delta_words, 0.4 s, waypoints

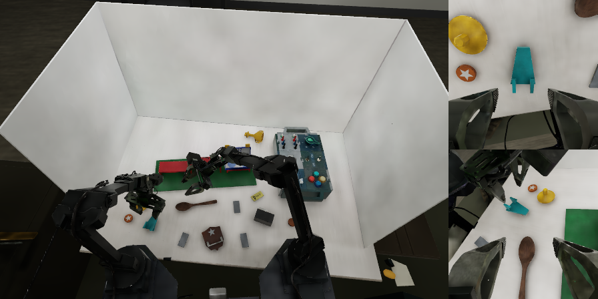R -153 934 464, -76 51 -39, -30 26 92, 65. L -298 971 360, -6 97 -22, 95 -1 -31, 62. Camera 1059, 0 82 57, 100 -1 0

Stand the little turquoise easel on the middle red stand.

R right 0 tipaway 0 open 1 L left 3 down 15 near 13 tipnear 1 cw 1 tipleft 1 close 1
